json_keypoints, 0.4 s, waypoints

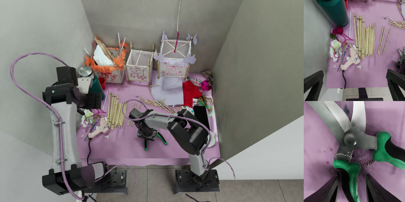R 215 17 15, 1 -2 -100, -29 -96 1, 37. L 272 274 307, 45 0 -89, -2 -100 -1, 90. Camera -117 10 932, 53 -2 -85, -1 -100 1
{"right": {"points": [213.7, 18.9, 134.6, 223.0, 44.1, 14.3, 206.4, -10.2, 15.0]}, "left": {"points": [217.9, 273.6, 414.0, 271.5, 219.0, 306.5, 273.3, 328.6, 307.5]}}

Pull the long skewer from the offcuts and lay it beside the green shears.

{"right": {"points": [223.0, 8.0, 186.0, 228.5, 35.7, 65.9, 215.9, -20.9, 66.2]}}
